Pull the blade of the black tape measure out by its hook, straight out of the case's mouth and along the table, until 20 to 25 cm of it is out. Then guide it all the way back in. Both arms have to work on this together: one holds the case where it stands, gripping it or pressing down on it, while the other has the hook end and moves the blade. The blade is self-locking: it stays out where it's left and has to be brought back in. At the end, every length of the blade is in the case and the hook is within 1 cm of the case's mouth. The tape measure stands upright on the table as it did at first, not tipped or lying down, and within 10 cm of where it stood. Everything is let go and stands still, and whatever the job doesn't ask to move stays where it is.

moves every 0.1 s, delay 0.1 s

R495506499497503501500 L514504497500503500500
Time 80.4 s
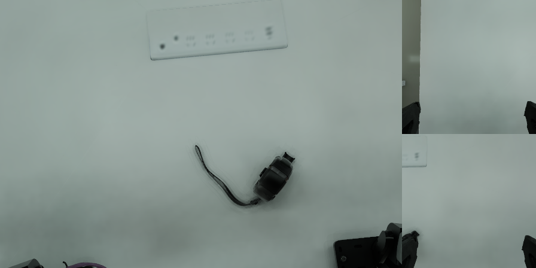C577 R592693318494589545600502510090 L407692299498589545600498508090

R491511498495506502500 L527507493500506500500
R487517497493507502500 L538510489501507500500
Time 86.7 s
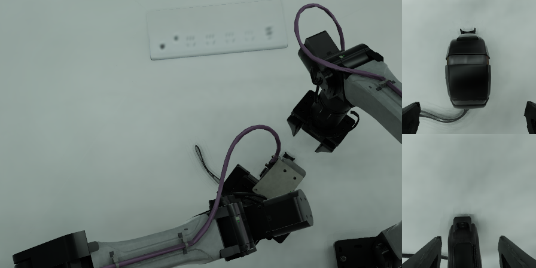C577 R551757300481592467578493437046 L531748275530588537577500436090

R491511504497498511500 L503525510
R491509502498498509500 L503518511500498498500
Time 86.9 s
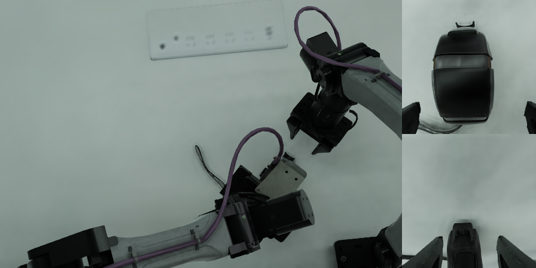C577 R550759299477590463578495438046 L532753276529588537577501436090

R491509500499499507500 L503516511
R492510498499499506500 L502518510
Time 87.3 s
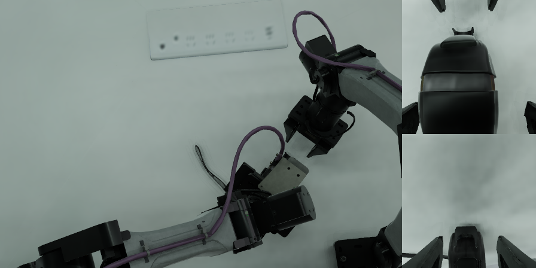C577 R548762298473588461578496438046 L534757278531587537578500437090

R493505500501499503500 L497509507499498501486
R492505498 L497505506499498500486
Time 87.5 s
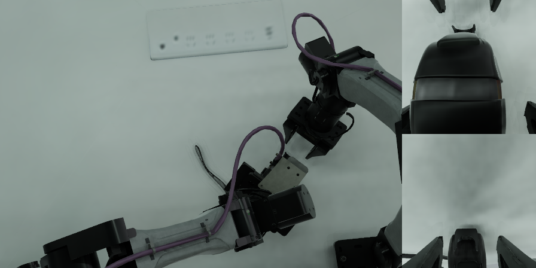C577 R548762298472588461578497438046 L534759279530588537578500437084

R492505496 L497503505499498500492
R491504496 L497503505
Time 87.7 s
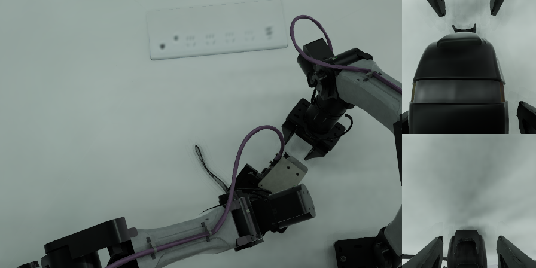C577 R547763296472587460579497439046 L534759279530588537578500437077

R493503499 L497503505
R494501501 L497503505499498500460
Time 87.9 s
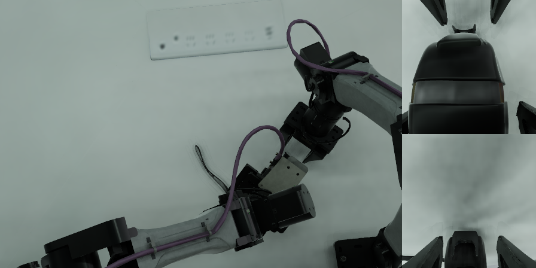C577 R546764296473587460579497439046 L534759279530588537578500437076

R496500503 L497503504499499500460
R496499503 L498503502499499500460
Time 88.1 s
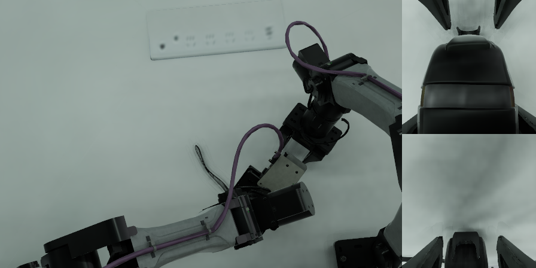C577 R546764295472587460579497439046 L533759280530588538578500438052

R497499503 L500503499499500500460
R497499502 L500503499499500500460
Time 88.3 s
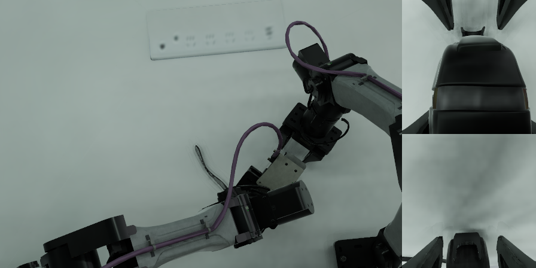C577 R546764296472587460579497439046 L533759280529588538579501438048

R497499502 L500503499499500500460
R498499501 L500502500
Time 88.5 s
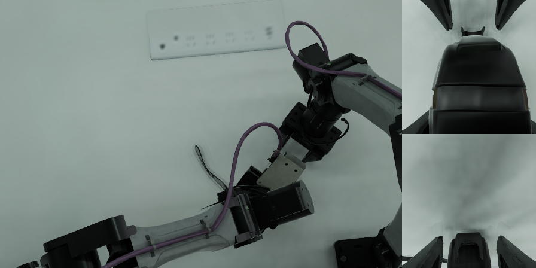C577 R545764296472587460579498439046 L533759280529588538579501438048

R499499501 L500502500
L500502500
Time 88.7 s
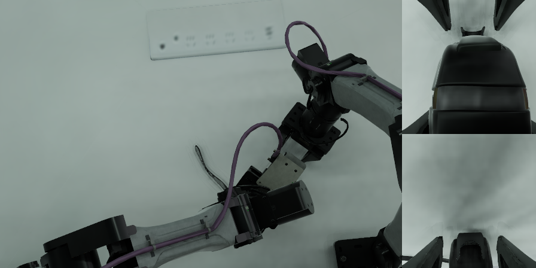C577 R545764296471587461579498439046 L533759280529588538579501438048

L500502500
L500502499
L500502500
L500502500
L500502500
L500502499
L500502500
L500502500
L500502500
L500502500
L500502499
L500502500
L500502500
R499500497 L500502500
R497500494500499500495 L500502500
R497500495500499500494 L500502500
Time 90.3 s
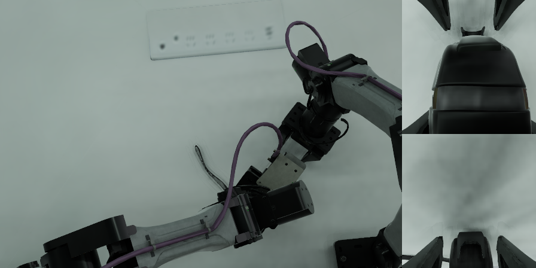C577 R545764295471587461579499439043 L533759280529588538579501438048

R497500498500500500494 L500502500
R498500501 L500502500
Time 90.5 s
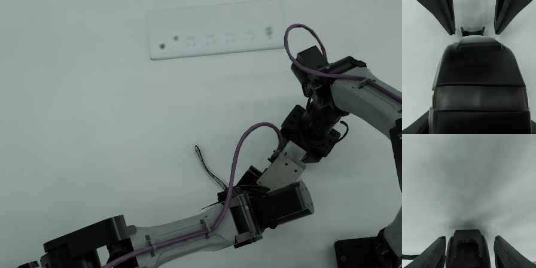C577 R545764294472587461580499440039 L533759280529588538579501438048

L500502499
L500502500
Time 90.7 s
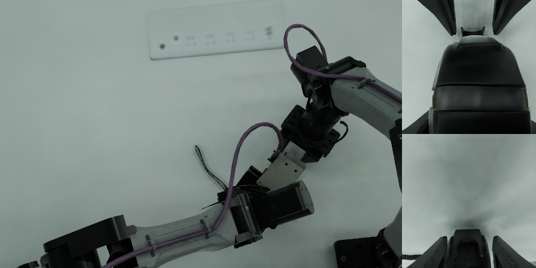C577 R545764294472587461580498439038 L533759280529588538579501438048

L500502500
L500502499
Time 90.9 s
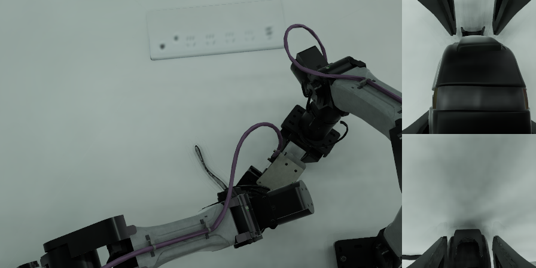C577 R545764294472587461579498439038 L533759280529588538579501438048

R499500501500500500494 L500502499
R499500500500500500494 L500502500
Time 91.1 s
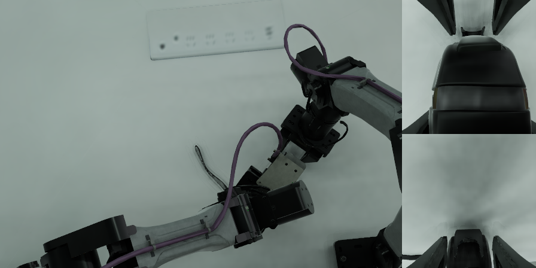C577 R545764295471587461579498439035 L533759280529588538579501438048

R499500500500500500488 L500502500
R499500500500499500488 L500502500
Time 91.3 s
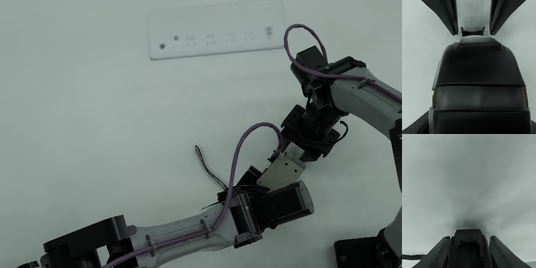C577 R545764295471587461579498439028 L533759280529588538579501438048

R499500500500499500488 L500502500
R500500500500499500488 L500502500
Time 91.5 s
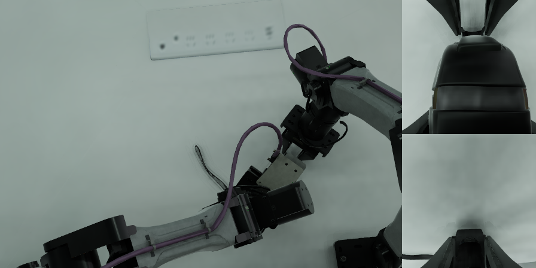C577 R544764295471587461579499439024 L533759280529588538579501438048

R500500500500499500494 L500502500
R500500500500500500494 L500502499
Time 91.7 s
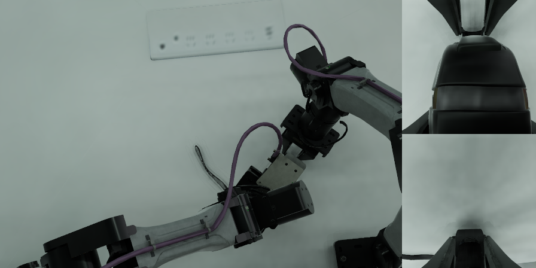C577 R544764295471587461579499439023 L533759280529588538579501438048

R504499505500500500494 L500502500
R507499509500500500504 L500502500
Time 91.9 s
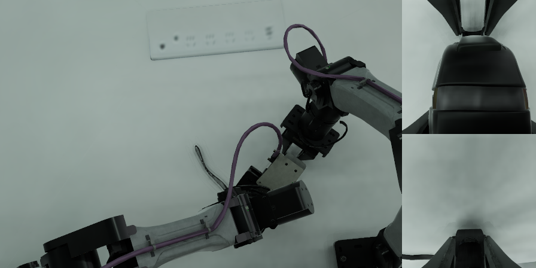C577 R544764295471587461579499439023 L533759280529588538579501438048

R516498521 L500502499
R524498531 L499502499
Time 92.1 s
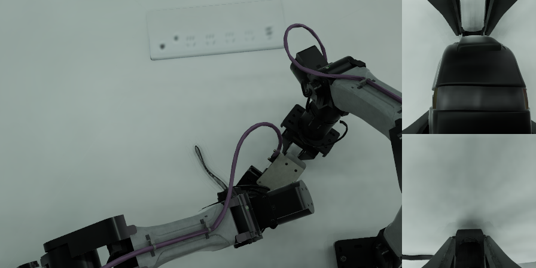C577 R545764295472588461579498439023 L533759281530587538579500438048

R530497539 L499502498
R531497540 L499502498
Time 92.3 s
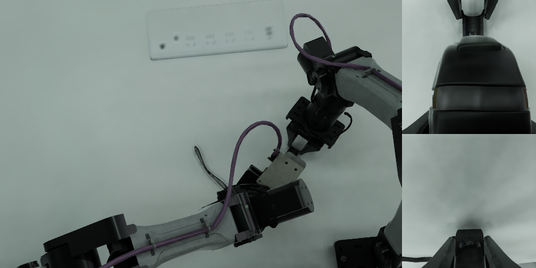C577 R550764302472587460579498439023 L533759281530587538579500439048

R529497539 L498502498
R529496538 L499502498
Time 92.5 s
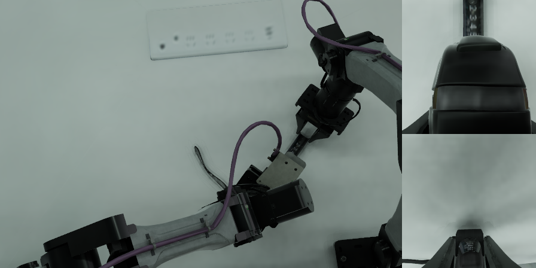C577 R554764308472587460580498439023 L533759281530587538579499439048

R529496538 L499502498
R529496538 L499502498
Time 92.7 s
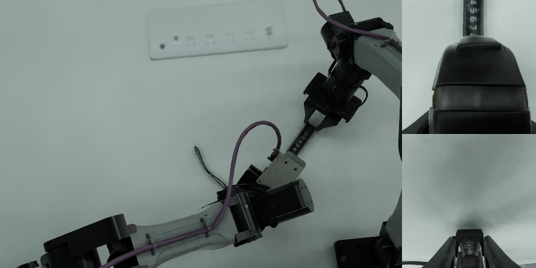C577 R557764312473588460580498440023 L533759281530587538579499439048

R529496538 L498502498
R528497536 L498502497
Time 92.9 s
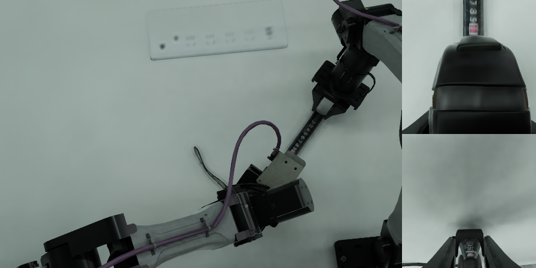C577 R563764320473588460580498440023 L533759281530587539580499439048

R525497532 L498502497
R520497525 L498502497
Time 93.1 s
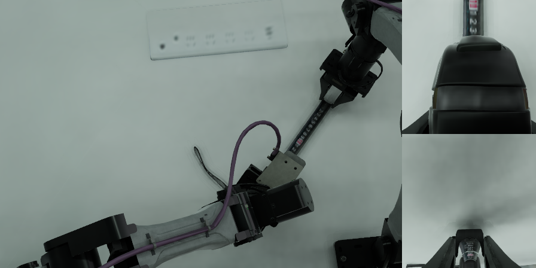C577 R567764325473588460580498440023 L533759281530587539580499440048

R517497521 L498502497
R514497518 L498502497
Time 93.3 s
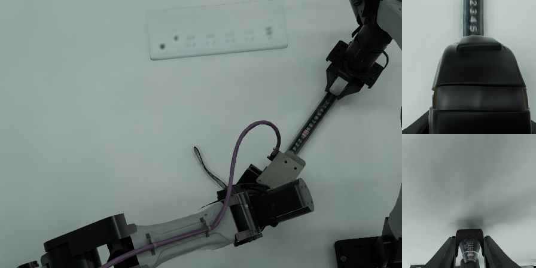C577 R569764328473588460580498440023 L533759281530587539580499440048

R513498516 L498502497
R512498513 L498502497
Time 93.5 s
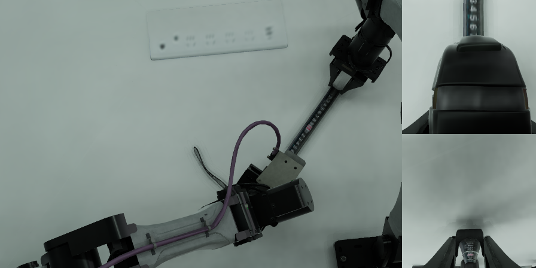C577 R571763331473588460580498440023 L533759281530587539580499440048

R510499511 L498502497
R510499510 L497502498
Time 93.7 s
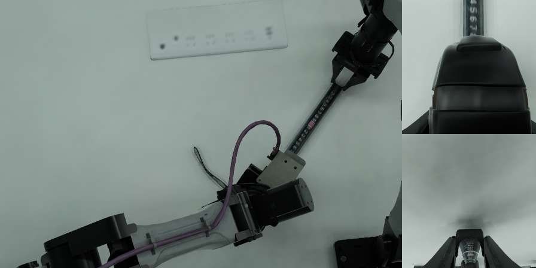C577 R572763333473588460580498440023 L533759281530587539580499440048

R509499510 L497502498
R509499510 L497502498
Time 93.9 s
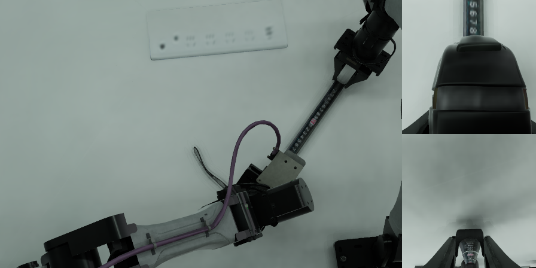C577 R573763334473588460580498440023 L533759281530587539580499440048

R509499509 L498502498
R507499506 L498502498
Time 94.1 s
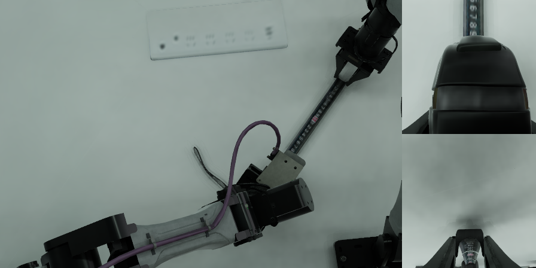C577 R574763335473588460580498440023 L533759281530587539580499440048

R505499504 L498502498
R504499503 L498502498
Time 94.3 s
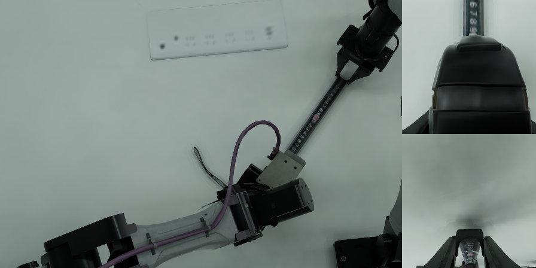C577 R574763335473588460580498440023 L533759281530587539580499440048

R504499503 L498501498
R504499503 L499501499
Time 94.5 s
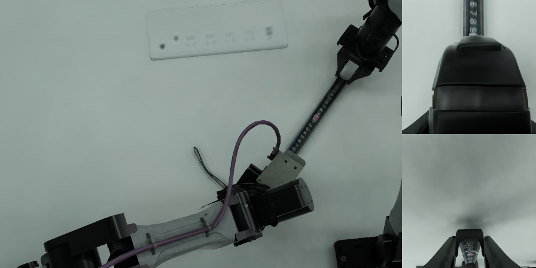C577 R574763335473588460580498440023 L533759281530587539580499440048

R503499502
R501499501
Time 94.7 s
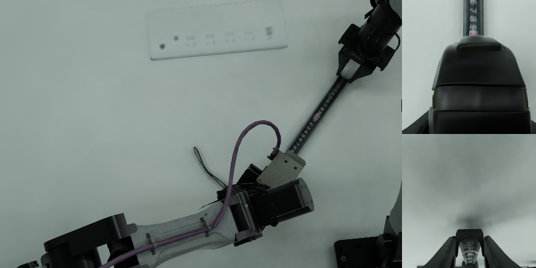C577 R575763336472588461580498440023 L534759281530587539580499439048

L499501498
L499501498
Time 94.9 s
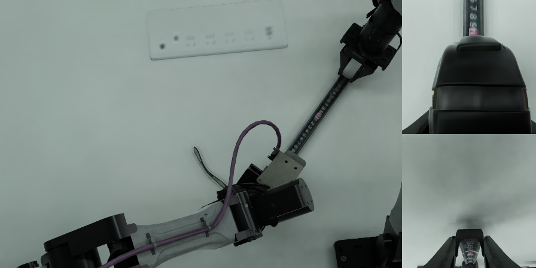C577 R575763336472588461580498440023 L534759281530587539579500439048

L499501499
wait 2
L499501498
R495500495 L499501498
R491500490
R482501479
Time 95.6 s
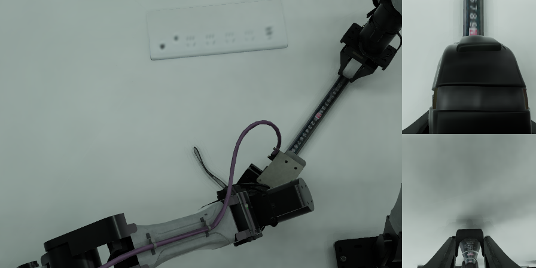C577 R575763336472587460580498440023 L534759281530587539579499439048

R474500469
R477498476
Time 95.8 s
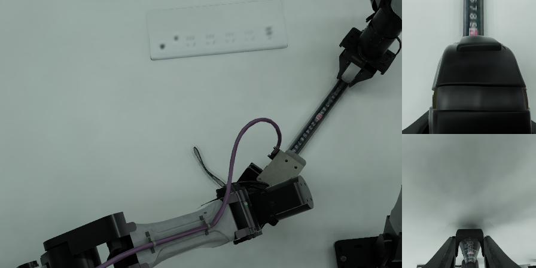C577 R573764331470586460579498438023 L534759282531587537578499438048

R475498474
R474498471
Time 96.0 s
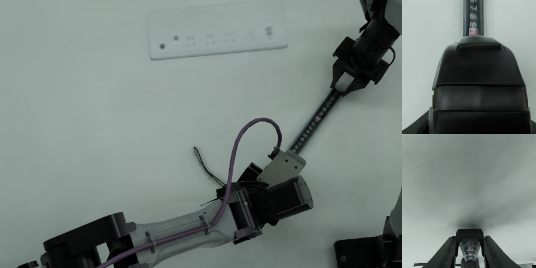C577 R571764328470586459579498439023 L534759282531587537579499438048

R474498471
R473498469
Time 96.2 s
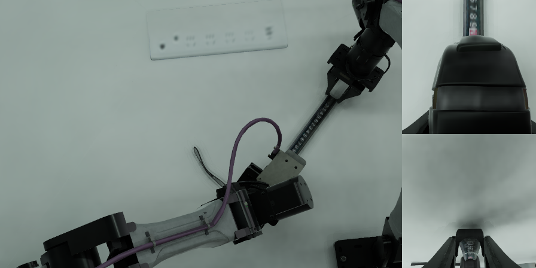C577 R566764323470586459579498439023 L534759282531587537579499438048

R472498468
R474498470
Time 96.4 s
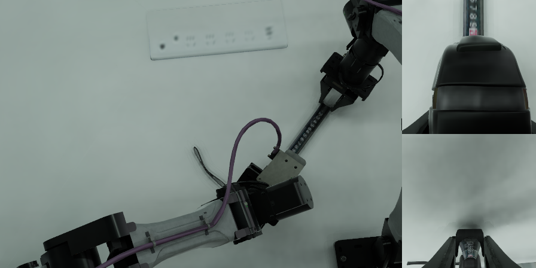C577 R563764318470586459579498439023 L534759282531587538579499438048

R474499468
R473499466
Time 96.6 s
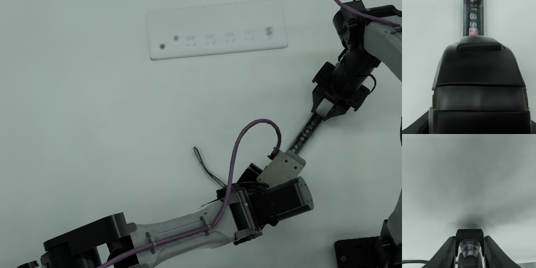C577 R560764315471587460579499439023 L534759282530587538579499439048

R476499469
R476500468
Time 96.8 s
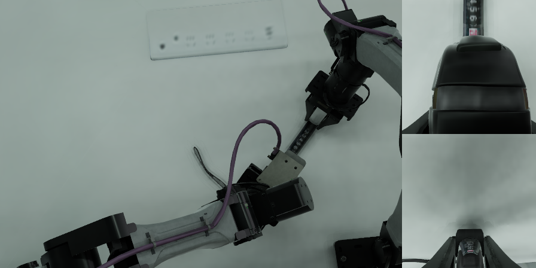C577 R555764309471587460580499440023 L533759281530587539579499439048

R477500469
R477500469
